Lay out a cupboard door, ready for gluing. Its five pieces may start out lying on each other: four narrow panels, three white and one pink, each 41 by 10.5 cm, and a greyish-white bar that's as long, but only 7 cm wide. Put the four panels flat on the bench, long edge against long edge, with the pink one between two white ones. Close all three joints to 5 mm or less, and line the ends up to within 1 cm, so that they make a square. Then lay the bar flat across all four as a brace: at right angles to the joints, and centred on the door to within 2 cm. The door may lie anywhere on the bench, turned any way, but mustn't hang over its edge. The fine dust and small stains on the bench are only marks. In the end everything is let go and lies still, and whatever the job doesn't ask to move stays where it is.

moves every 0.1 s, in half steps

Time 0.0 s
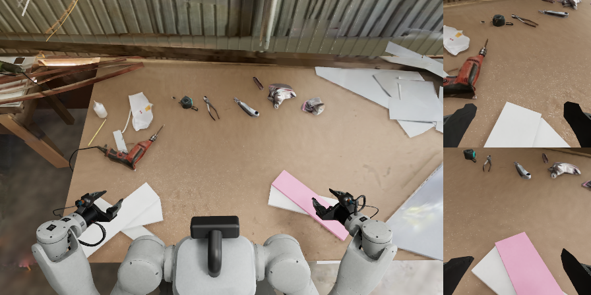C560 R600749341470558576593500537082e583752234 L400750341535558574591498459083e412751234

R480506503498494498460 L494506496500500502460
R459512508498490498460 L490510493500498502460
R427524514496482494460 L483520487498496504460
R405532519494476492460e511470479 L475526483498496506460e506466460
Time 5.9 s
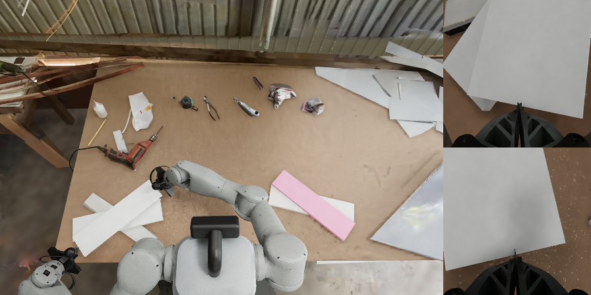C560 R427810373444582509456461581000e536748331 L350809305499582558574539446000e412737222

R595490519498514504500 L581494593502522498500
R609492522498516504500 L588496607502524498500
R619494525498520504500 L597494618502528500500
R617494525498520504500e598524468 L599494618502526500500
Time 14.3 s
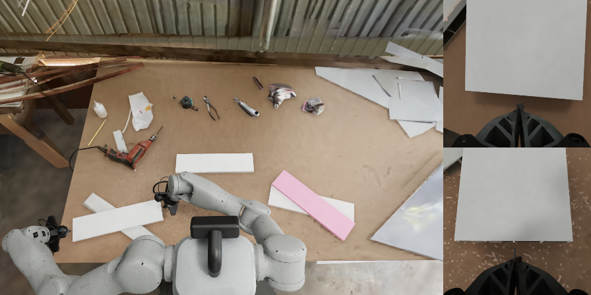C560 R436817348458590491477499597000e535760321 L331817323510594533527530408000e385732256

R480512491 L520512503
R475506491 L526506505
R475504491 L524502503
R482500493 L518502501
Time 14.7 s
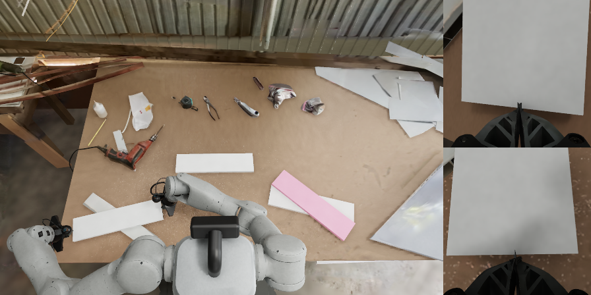C560 R433819349459591492478499598000e532759320 L334818323508594533528529409000e386733254

R483492489e485504489 L516502503
R483490487498496504500e489504489 L516504505
R483488483496496506500 L514502505
R483488483496496506500 L514502505
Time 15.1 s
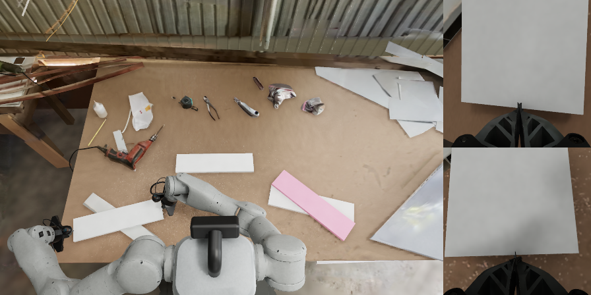C560 R433820349460591492478499598000e531760319 L334818323508594533528529408000e387733253

R483488483496496506500 L514502505
R483488483496496504500 L514502507
R483488481498496504500 L514502507
R483488483498496504500 L512502507
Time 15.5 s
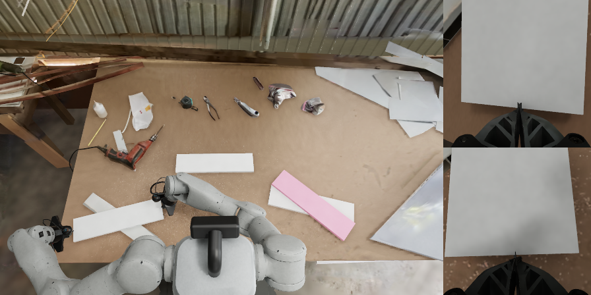C560 R433820349460591492479500598000e531760319 L334818323508594533528529408000e387733253

R483488483498496506500 L512502507
R483488483498496506500 L514502505
R483488483498496506500 L514502505
R483488483498496504500 L514502505
R483488483498496504500 L514502507
R489470485498496504500 L514484507
R495452488498498504500 L514466509
R524456501 L543470526502504494500
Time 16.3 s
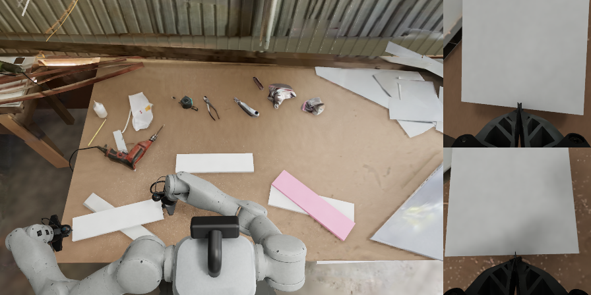C560 R435816349460591491479500598000e534760320 L335814324509594532528529408000e387732252

R552472509500500506500 L570486538502506494500
R583484519500504504500 L601496554502508492500
R599488522498506504500 L617500559503510490500
R609492526498506504500 L627502563503512488500
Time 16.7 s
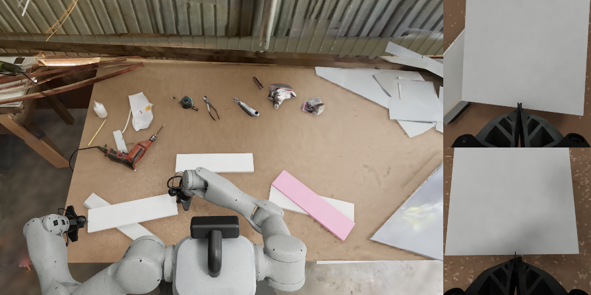C560 R454814354459591493483500598000e550761320 L354813334515593533526528408000e388734250

R609492526500506504500 L628500565503510488500
R611492526500506504500 L628498565503510490500
R611492526498506504500 L630498566503512490500
R611492528498506502500 L630498566505512488500
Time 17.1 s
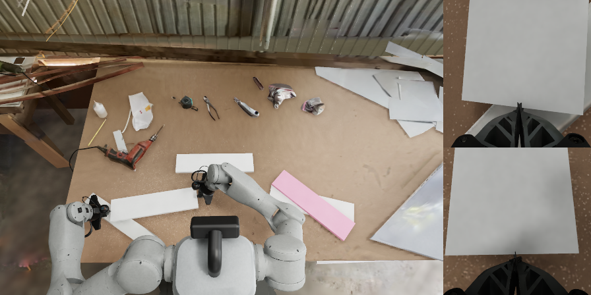C560 R479814361458591495488500599000e569760316 L377813346522592532523527407000e388736252

R611492528500506502500 L630496568505512488500
R609492528500506502500 L628496567503512490500
R609494528500506504500e573470478 L630494568503512490500
R609494528500506504500e569466480 L630492568503512488500
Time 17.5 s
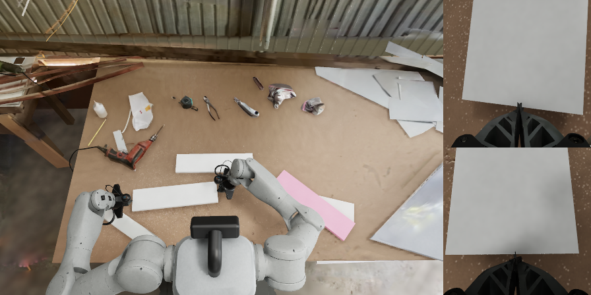C560 R503814368457590497493500600000e584755311 L401814359529590531519526406000e387739261

R610494532500506502500 L634492568503512488500
R608494534500506502500 L632490570505512488500
R608498530498506502500 L632488570505512488500
R605498528498506502500 L628490565503510488500
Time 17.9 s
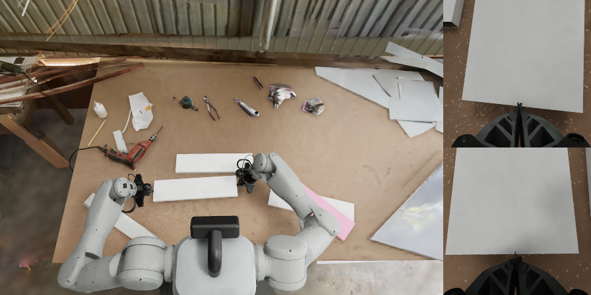C560 R527813375458591499498500600000e594749307 L424814371536588530515526405000e390745273

R599500528500506502500 L625492563503508490500
R579504525e526472495 L605496552502506492500
R563506520498504502500e518474503 L590500541502506492500
R541504516 L567502526502504494500
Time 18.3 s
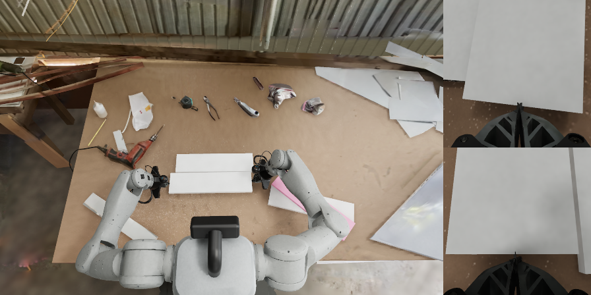C560 R544815380458591501501500600000e599745306 L441815380540587529513526404000e396753284

R523504511 L551504515
R504502504 L530502506
R494498500 L520498501
R486496497 L514498499
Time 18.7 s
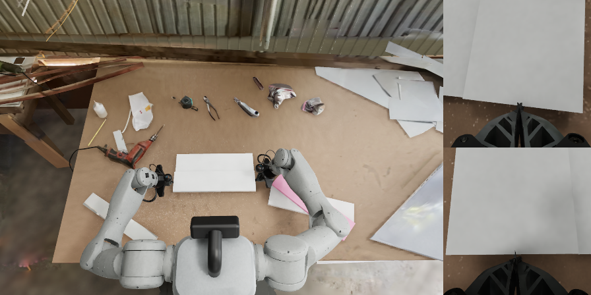C560 R547815382458591501502500600000e599744307 L444815382540587530513527405000e398755285

R486496497 L514498499
R486496497 L514498497
R486496497 L514498497
R486496497 L514500497
R486496497 L514500497
R486508499 L516512495
R486522501500496504500 L518526493
R486526501500496504500 L518528493
R486522499 L518524493498500496500
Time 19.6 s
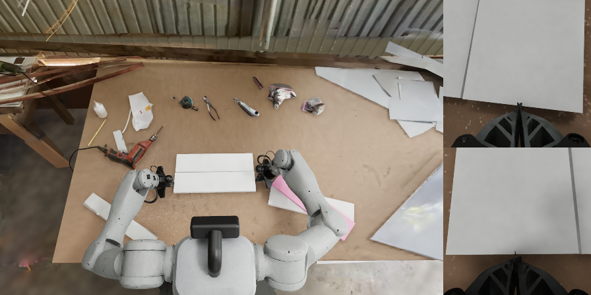C560 R548819382458591501501500600000e598745308 L445819382540587530514527405000e400756285

R484516501 L516518499
R484514503e495496512 L516516503
R483508511e493492518 L515508511
R485498517 L517502515
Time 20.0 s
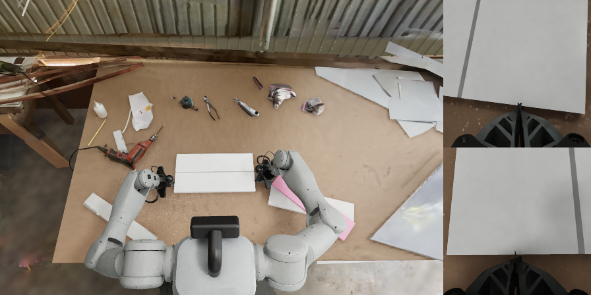C560 R548822384458591500501501600000e597745309 L445822383540587530514527405000e401757287

R485494513 L516498509
R484494503 L516498501
R484496497 L516498497
R484496497 L516498497
R484496497 L516500497
R484496497 L516500497
R484496497 L516498497
R484496497 L516498497
R484496497 L516498497
R496496500 L504498498
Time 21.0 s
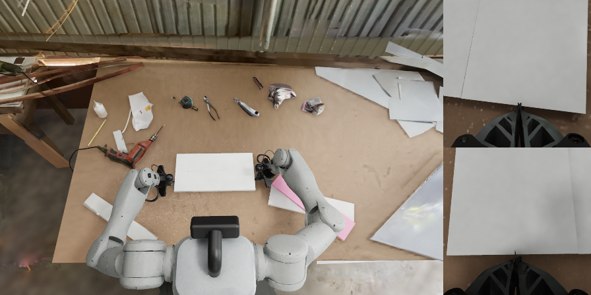C560 R548822385458591500501500600000e597744310 L445822384540587530514526405000e401757288

R510496503 L492498502
R514484503 L486486501
R518472503 L480476501
R522448495502502500500 L504452502502502502500
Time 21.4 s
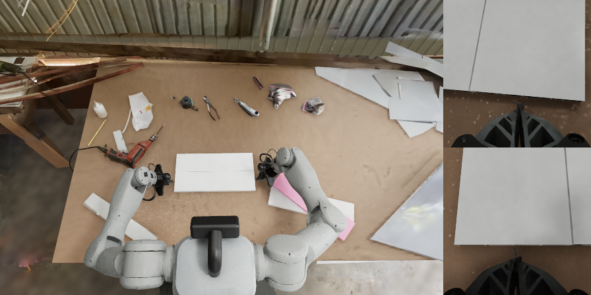C560 R550819385457590500500501600000e599742309 L443819384541586529513526404000e401756288

R529432486502506500500 L528436502502504502500
R566444462504514498500 L580440505508512502500
R596462437504520496500e573438412 L616456505510518503500
R619480423502524492500e572424400 L646474500510522501500
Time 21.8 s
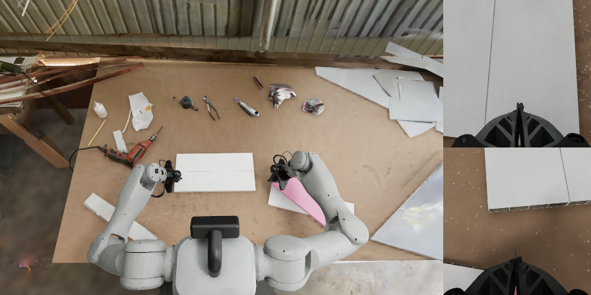C560 R565808377458591507512497599000e610732296 L459810385541586529505530405000e403758292

R617488423502522492500 L646480504510520501500
R615496420500522494500 L650486503510520501500
R617498419500524494500 L650488503512522501500e555518551
R619500419500524492500 L650490501512522501500e559514551
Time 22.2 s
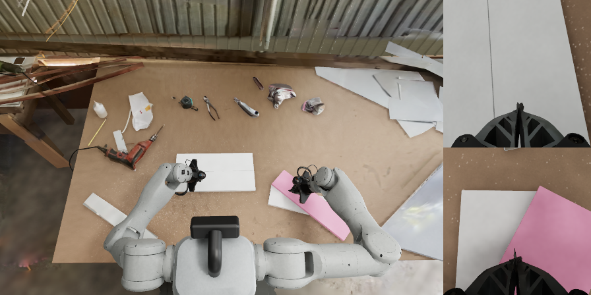C560 R589806362464592517530494595000e619711280 L487808385544585530491537408000e414762301

R619504417498522492500 L644492502510520501500
R619508413498524492500 L648494502510520499500
R623508413498526492500e486402491 L648496502510522499500
R623506413498524492500e484424499 L648496500510522499500
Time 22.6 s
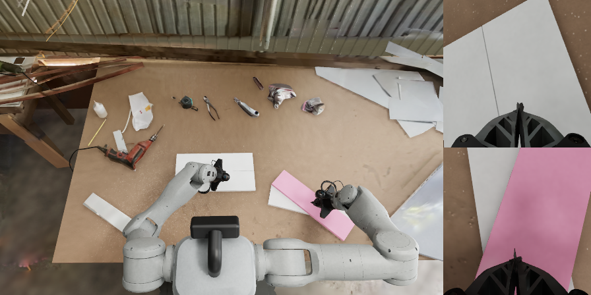C560 R613806347471593525545490589000e618691275 L515808386548583529478543413000e429764310

R623508415496524492500 L646496500512520499500
R623508417498526494500 L646498500510522499500
R623506419498526492500 L646500498510522499500
R621506419498524492500 L642498502510520499500
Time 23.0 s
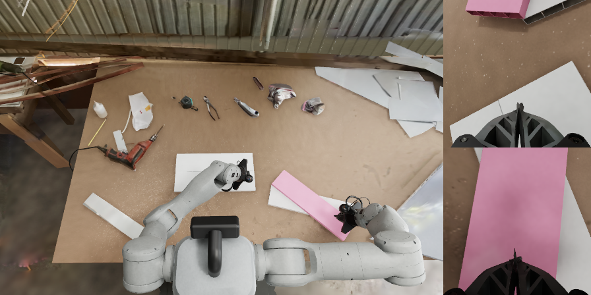C560 R637807332480594529560488579000e616684275 L544808386553580528466550420000e448763318

R615506424498524494500 L638498498510520499500
R600506436498520494500 L614498501508516498500
R579506446498516494500 L596498498506514498500
R552504463498512496500 L564498500504510498500
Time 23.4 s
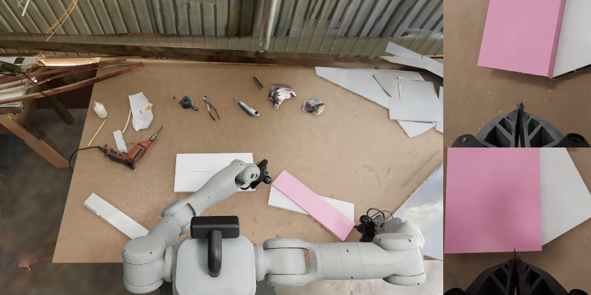C560 R655808320488594531569486571000e617686274 L565809386557578526458555427000e463758322

R534504474498508498500 L546496499504506498500
R515504487 L522500501
R504502492 L510500499
hold
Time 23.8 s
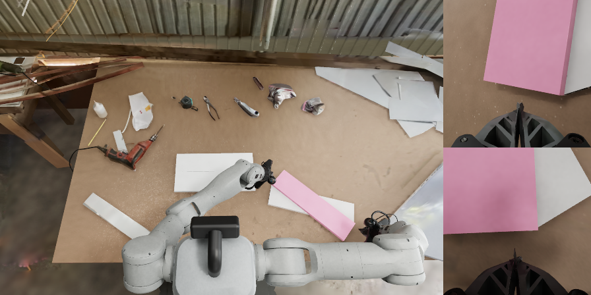C560 R659808318490595531571485569000e617687274 L569809386557578526458556429000e467756322

hold
hold
R494516504 L504512498
R492532508 L506526496
R491536512 L506534494
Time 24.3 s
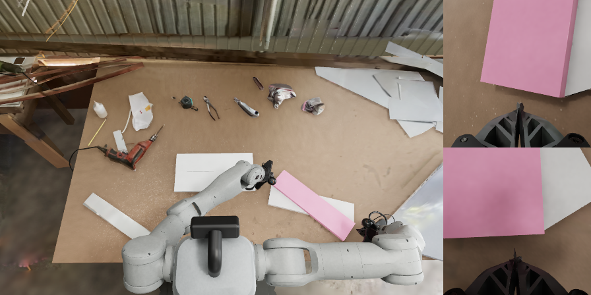C560 R657812319489595530571486569000e618690275 L570812386558577527458556429000e468756322

R495530510 L504532494
R498526508 L504528494
R498524506 L502526494
R493516512 L509520488
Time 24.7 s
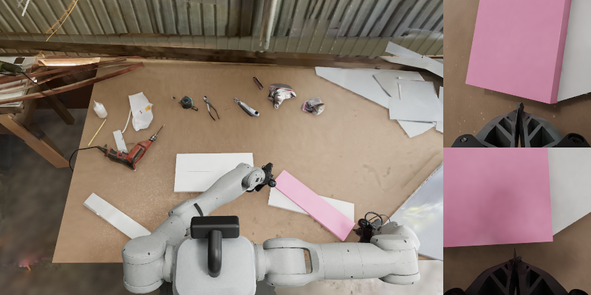C560 R656817320489595530571486569000e619693275 L571817386557577527458556429000e470757321

R489510515 L513514485
R483504521 L519506481e508494502
R479502521 L519502481e506494504
R483498519 L511500487
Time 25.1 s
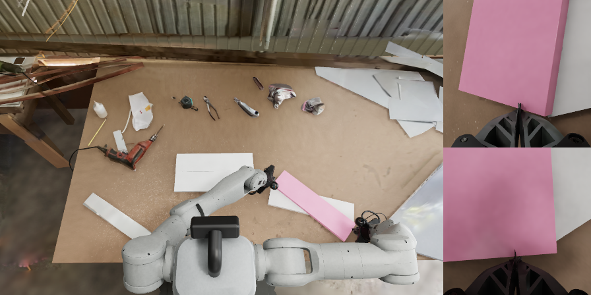C560 R655818321491595529571486569000e619694275 L573818384557578528458556429000e471756321

R485498519506498504500 L511498489
R485498519506498504500 L511498489
R485500517504498504500 L511498487
R485500517 L511498487
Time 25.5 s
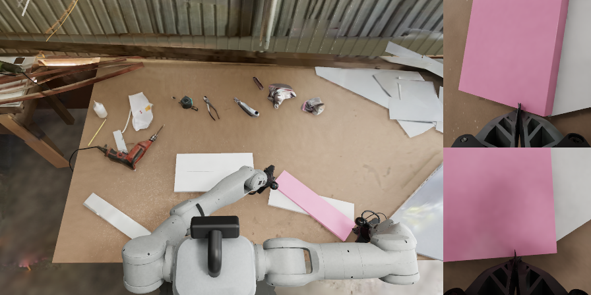C560 R655818321491595529571486569000e619693275 L572818384556578528458556429000e471756321

R485500517 L511498487
R485500517506498502500 L511496487
R485500517506498502500 L511496487
R483500515504498504500 L511498487
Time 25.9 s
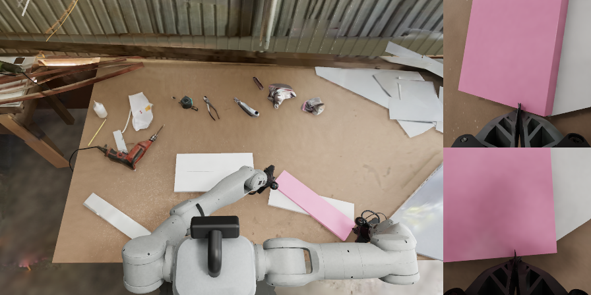C560 R655818321491595529571485569000e619693275 L572818384556578528458556429000e471756321

R483500515504498504500 L511498487
R485500515504498504500 L511496487
R485498517504498504500 L511496487
R485498517504498504500 L511498487
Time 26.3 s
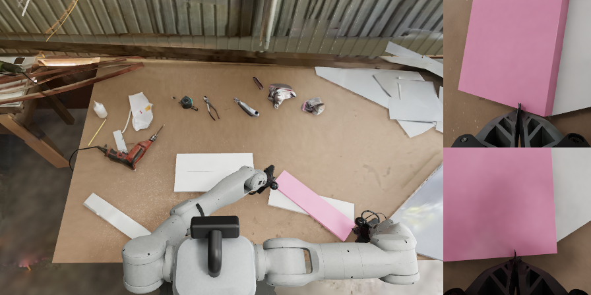C560 R655818321491595529571486569000e619693275 L572818384556578528458556429000e471756321

R487498517506500504500 L511498487
R487498517506500504500 L511496487
R485500517 L511496487
R485500517 L511496487
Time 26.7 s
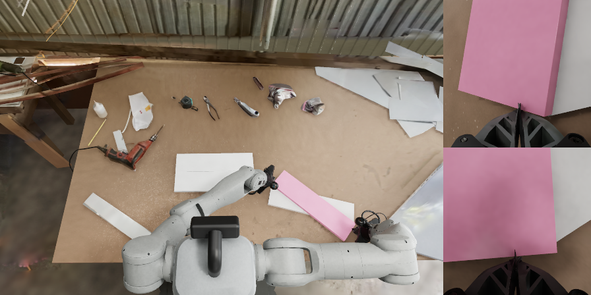C560 R655818321490595529571486569000e618693275 L572818384556578528458556429000e470756321

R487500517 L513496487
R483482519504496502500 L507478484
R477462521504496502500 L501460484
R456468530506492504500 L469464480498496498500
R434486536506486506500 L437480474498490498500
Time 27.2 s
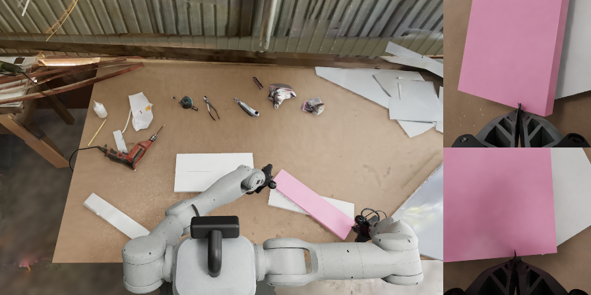C560 R651814322489595529569486571000e618688275 L567813383555578529460555427000e463759320

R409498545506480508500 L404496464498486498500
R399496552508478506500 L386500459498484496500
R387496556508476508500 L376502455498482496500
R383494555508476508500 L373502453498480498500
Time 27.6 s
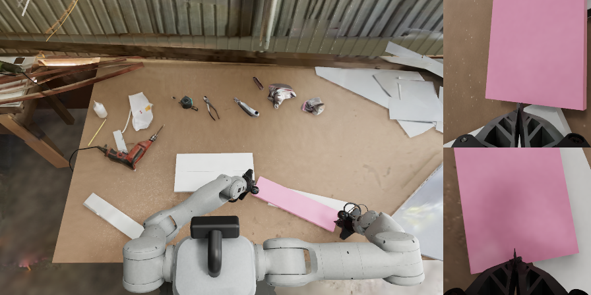C560 R632814330481594529558487581000e617686275 L544812376552577536471556422000e442766311

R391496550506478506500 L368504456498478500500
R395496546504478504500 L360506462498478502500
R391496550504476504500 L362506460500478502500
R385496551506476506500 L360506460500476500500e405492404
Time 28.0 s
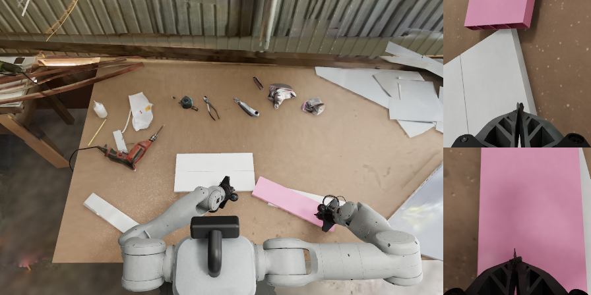C560 R611814338474593527544487589000e617688275 L517812369546577544484556419000e421767297

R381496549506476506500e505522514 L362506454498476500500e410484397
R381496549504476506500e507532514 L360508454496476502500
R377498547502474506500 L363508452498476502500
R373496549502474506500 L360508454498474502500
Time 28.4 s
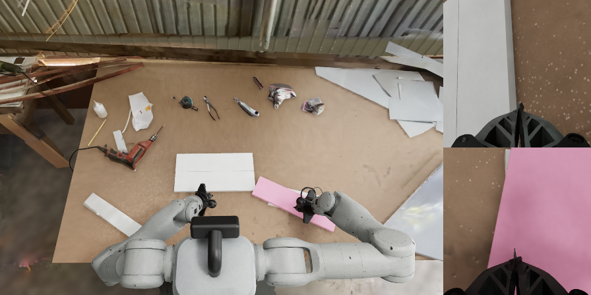C560 R588814347467592522528487595000e619697278 L490812362538577552498557418000e404760278

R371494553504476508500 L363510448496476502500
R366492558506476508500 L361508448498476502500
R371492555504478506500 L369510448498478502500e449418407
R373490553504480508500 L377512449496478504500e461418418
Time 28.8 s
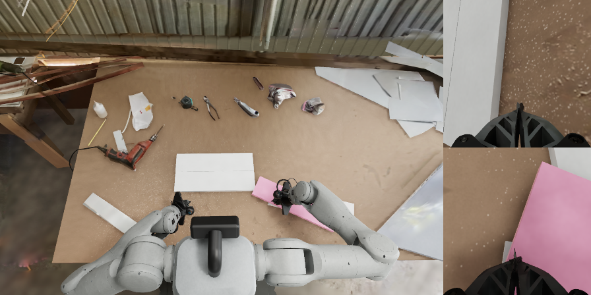C560 R562814356460590516512488599000e618719280 L463812355528576558513557419000e392745261

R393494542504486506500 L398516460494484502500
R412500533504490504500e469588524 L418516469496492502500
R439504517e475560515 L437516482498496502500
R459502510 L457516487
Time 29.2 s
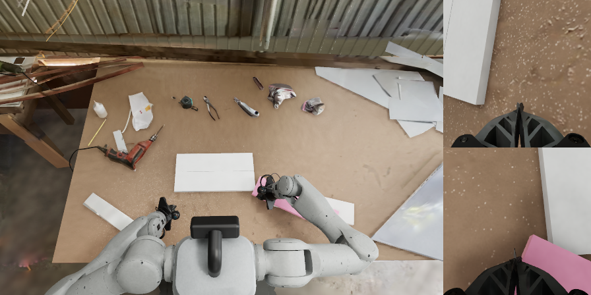C560 R546815360457589514506487599000e613735284 L449814351525577559517556419000e387735253

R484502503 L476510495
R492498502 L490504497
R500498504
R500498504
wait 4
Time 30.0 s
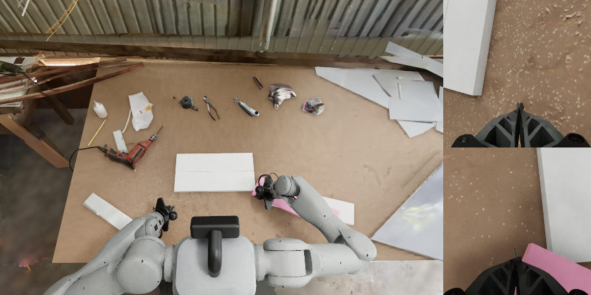C560 R545815361457589515506487599000e613735284 L447815350525578558517556419000e387734253

R508482496 L510482503
R518466493500504500500 L520466505498502500500
R559462483500510498500 L559462519496510498500
R590472471500512498500 L588466531494516496500
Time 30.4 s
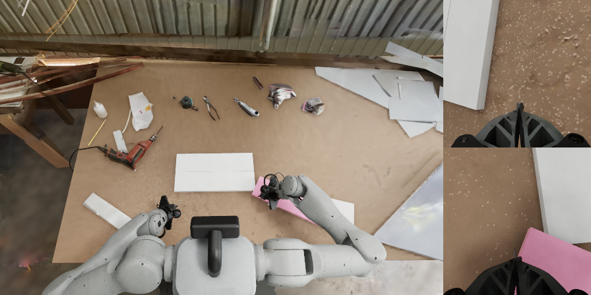C560 R552809358457589517511487599000e616725282 L454811351527580553514551415000e387736258

R616484461500514498500 L614468545494520494500
R625490455500516498500 L625472553494520494500
R633498452498516496500 L631476558494522494500
R633504448496516496500 L631478558494522494500
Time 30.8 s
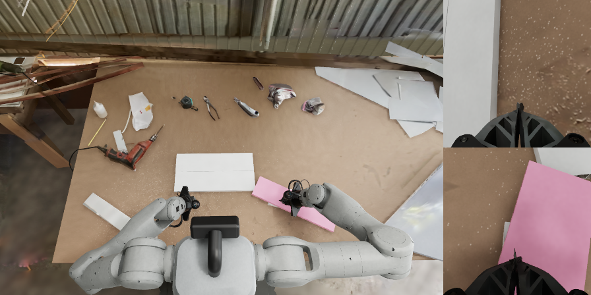C560 R576806351458588523522486597000e618695279 L478809357537583541502544410000e396752276

R633506448496518496500e479406515 L631480558494520494500
R631504451498518496500e481434513 L631484554494520496500e594560606
R633508452496518496500 L633488550492522496500e600546602
R633508452496518498500 L638490546490522493500
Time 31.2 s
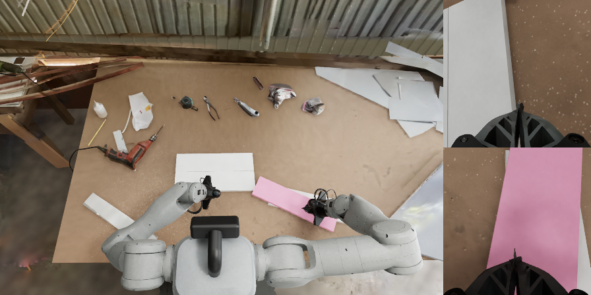C560 R601807342462589527533486593000e616683281 L503808366544585529490537408000e414763297

R633506454498518498500 L634494546492522496500
R633506454500518498500 L632494546492522498500
R627506457500518498500 L624496541490522497500
R619508457498516498500 L618494539490520497500
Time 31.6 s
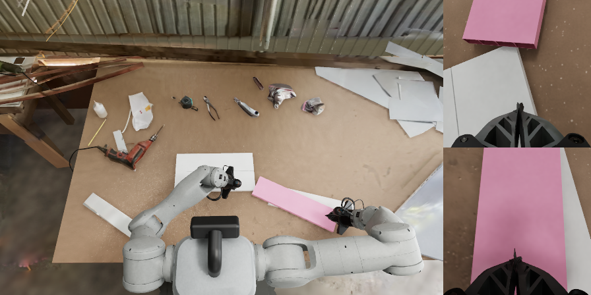C560 R626807333466589531544486589000e616685280 L528809374549586516477530408000e434763314

R598508466498514498500 L596496532494516500500
R582506471498512498500 L583496525496514500500
R557504479500508500500 L557498515496510500500
R541504486 L539498510496506500500
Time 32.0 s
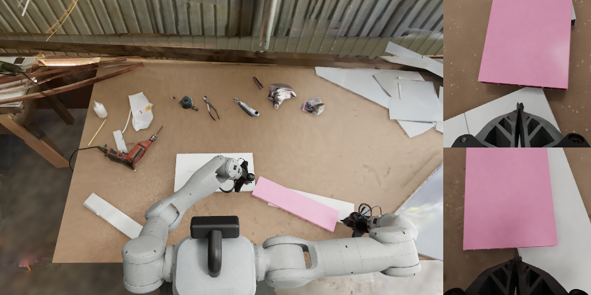C560 R641808328468589533550487585000e618689279 L542809378551586508469527409000e447759322

R518502493 L518498505
R506500498 L508498502
hold
hold
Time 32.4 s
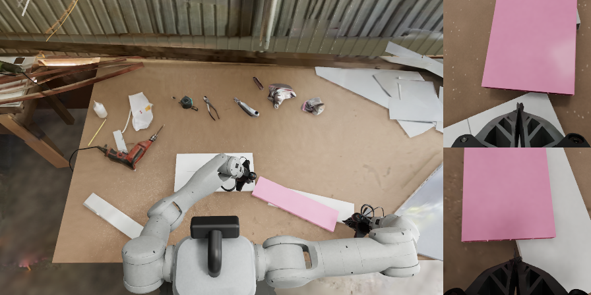C560 R642809328468589533551486585000e618691279 L543809379550586507469526409000e450758323

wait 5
R496516502 L504514496
R490530505 L510530493
R488534505 L508534492
R494528506 L506530494
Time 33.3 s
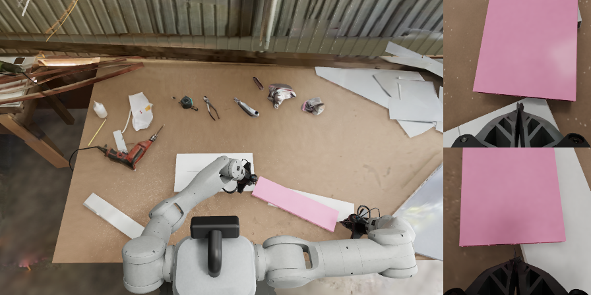C560 R641814328468589533551487585000e619694279 L545813378551586507468526409000e451759322

R498526506 L504528496
R496526506 L504528494
R487516509 L512518493
R481508513 L521508489
